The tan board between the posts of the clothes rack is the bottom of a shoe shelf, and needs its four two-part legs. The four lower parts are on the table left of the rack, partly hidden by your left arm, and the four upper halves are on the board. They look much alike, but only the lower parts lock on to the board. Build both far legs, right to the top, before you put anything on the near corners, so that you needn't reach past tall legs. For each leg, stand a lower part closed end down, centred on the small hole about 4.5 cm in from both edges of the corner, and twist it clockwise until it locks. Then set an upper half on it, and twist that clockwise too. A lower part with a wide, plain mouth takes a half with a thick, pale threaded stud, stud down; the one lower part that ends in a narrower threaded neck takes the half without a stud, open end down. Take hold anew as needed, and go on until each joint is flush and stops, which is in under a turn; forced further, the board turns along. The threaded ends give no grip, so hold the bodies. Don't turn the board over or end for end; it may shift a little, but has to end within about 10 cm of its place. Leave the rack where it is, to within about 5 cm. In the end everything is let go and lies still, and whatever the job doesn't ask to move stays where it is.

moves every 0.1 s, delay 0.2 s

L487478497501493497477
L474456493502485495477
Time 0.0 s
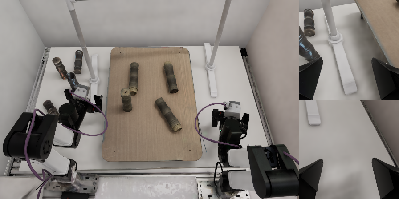C560 R593722358536528589592474471090 L439713380520513597598503479089

L464459487496480493483
L457477485487477493500
L453517482471475492500
L453544478460475492500
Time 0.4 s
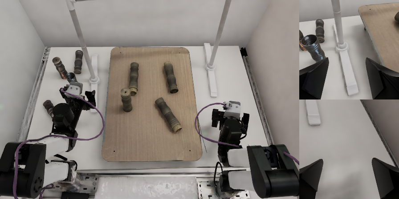C560 R593722358536528589592474471090 L435699378512506599599500488067

L453545472459475492500
L453535468461475492500
L454521467466474492500
L455510467470474492500
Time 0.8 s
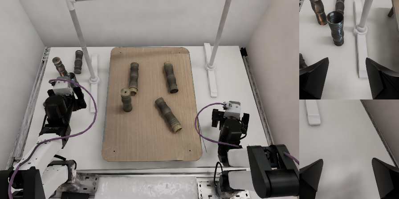C560 R593722358536528589592474471090 L421706373491535593599494512067

L457507466473475493500
L458508465473475493500
L464510467475478494500
L470509469477481494500
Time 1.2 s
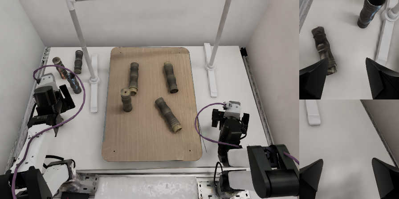C560 R593722358536528589592474471090 L410707367476557578594493534067

L479507475483486496500
L485504480487489497500
L491500487492493498500
L494496494496495499500
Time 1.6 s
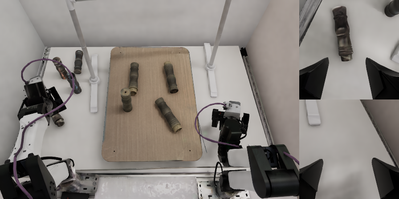C560 R593722358536528589592474471090 L400711358467576556585498553067

L494493498499496500500
L494492500500497501500
L494492501501497501500
L494492502501497502500
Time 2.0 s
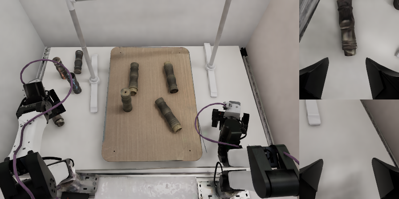C560 R593722358536528589592474471090 L400713355467580551584500555067

L494492502501497502500
L496495501
L497498500
hold
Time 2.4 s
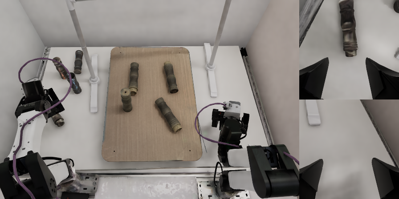C560 R593722358536528589592474471090 L399711355465579551583500556067

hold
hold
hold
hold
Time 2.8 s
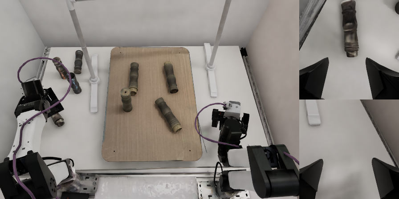C560 R593722358536528589592474471090 L398711355464579550582501557067

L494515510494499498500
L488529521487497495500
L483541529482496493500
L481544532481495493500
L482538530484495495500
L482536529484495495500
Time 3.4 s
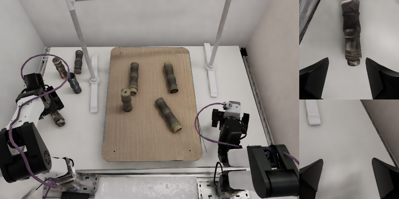C560 R593722358536528589592474471090 L395721361468588536581505559067

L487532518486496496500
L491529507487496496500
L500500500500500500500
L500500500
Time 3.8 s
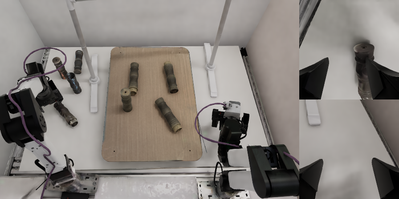C560 R593722358536528589592474471090 L389729372471593524579509561066

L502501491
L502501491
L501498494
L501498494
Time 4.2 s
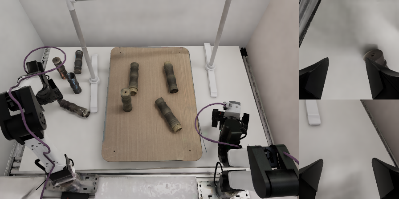C560 R593722358536528589592474471090 L389730374471593524579509561066

L502498494
L502498494
L501498495
L501497497
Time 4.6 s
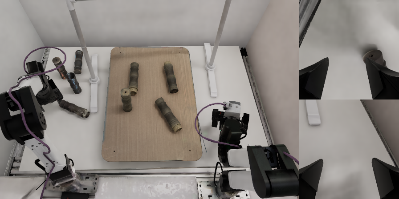C560 R593722358536528589592474471090 L389730373471593523578509561066

L500497500
hold
hold
hold
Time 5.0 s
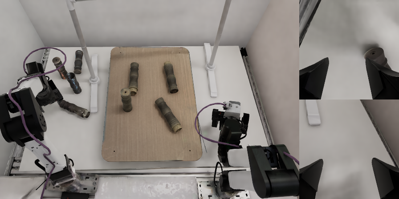C560 R593722358536528589592474471090 L389730372471593524578509561066

hold
L498472505509500503500
L497442509517499506500
L499432510521497506500
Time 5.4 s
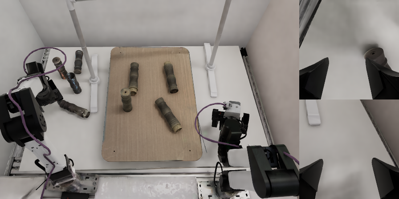C560 R593722358536528589592474471090 L389729372471592524579509561066

L502435510521495504500
L518469500514488495500
L534497493509481486500
L547514487506478480500
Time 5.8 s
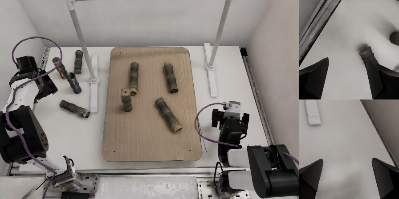C560 R593722358536528589592474471090 L388711375464584542578502562066

L555518484505476477500
L553517485504476477500
L550517485504476478500
L544519487501479481500
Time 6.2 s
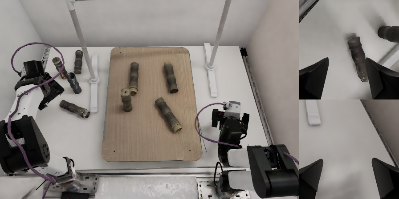C560 R593722358536528589592474471090 L399711371468584543564486576066

L539521487499482483500
L529517490498487487500
L522514492498490490500
L515509494498494493500
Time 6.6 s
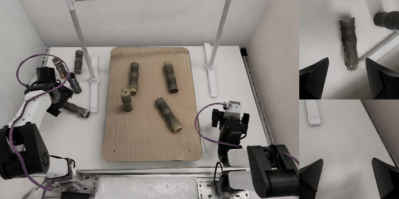C560 R593722358536528589592474471090 L410715368473587540548476584066

L512505497498497495500
L510503498498498496500
L509503497498499496500
L509503497498500497500
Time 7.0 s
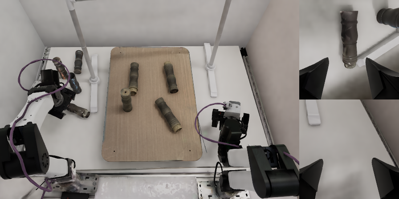C560 R593722358536528589592474471090 L413718366475589538540474588066

L509503497498500497500
L508503497498501497500
L506503498
L503502499
